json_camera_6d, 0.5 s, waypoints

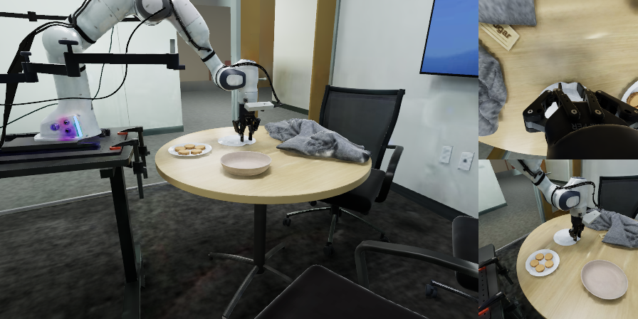R 33 -96 1396, -2 95 32, -85 16 -51, 43. Camera 415, 0 -94 -34
{"arm": {"position": [0.033, -0.096, 1.396], "rotation": [0.533, 0.279, -0.799, -0.846, 0.158, -0.510], "gripper": 0.043}}

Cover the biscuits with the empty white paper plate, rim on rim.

{"arm": {"position": [0.037, -0.082, 1.402], "rotation": [0.546, 0.282, -0.789, -0.838, 0.184, -0.514], "gripper": 0.042}}
